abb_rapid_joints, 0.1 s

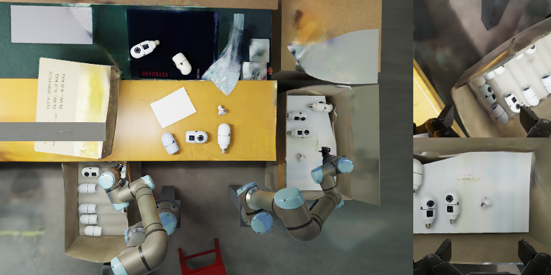R joints 23 -76 123 -137 -90 -156, 307 -627 600, 0 1 -100, -100 1 0, 87. L joints 116 -90 143 -143 -90 -31, 241 515 585, -1 0 -100, -84 54 1, 85. Camera 520 190 2660, -4 -8 -100, 0 -100 8
T_ROB_R: MoveAbsJ [23.1,-76.2,122.8,-136.8,-89.7,-156.0], vmax, fine, tool0;
T_ROB_R: g_MoveTo 87.2;
T_ROB_L: MoveAbsJ [115.9,-89.9,143.1,-143.5,-90.4,-30.7], vmax, fine, tool0;
T_ROB_L: g_MoveTo 85.4;

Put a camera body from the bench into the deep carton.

T_ROB_R: g_MoveTo 87.6;
T_ROB_L: MoveAbsJ [104.1,-96.9,141.5,-135.3,-90.4,-36.6], vmax, fine, tool0;
T_ROB_L: g_MoveTo 85.1;
